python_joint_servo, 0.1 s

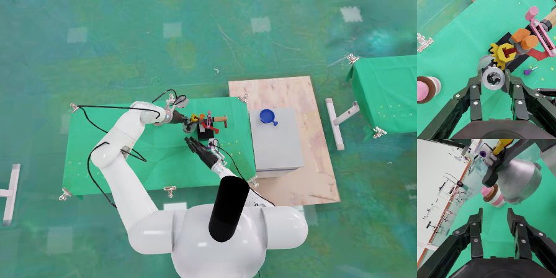R joints 26 -83 -40 62 -6 -17 -28, 454 127 168, 74 63 -23, 27 -59 -76, 39. L joints -104 57 75 -69 96 69 -85, 543 137 262, 31 -30 -90, -62 -78 5, 37. Camera 55 30 1415, 30 -1 -95, -3 -100 0
right.servo_j([0.460, -1.444, -0.691, 1.091, -0.107, -0.300, -0.490])
right.gripper.move(0.039)
left.servo_j([-1.821, 0.995, 1.308, -1.202, 1.683, 1.208, -1.476])
left.gripper.move(0.037)

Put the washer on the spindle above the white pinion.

left.servo_j([-1.817, 1.015, 1.319, -1.213, 1.708, 1.197, -1.471])
left.gripper.move(0.000)
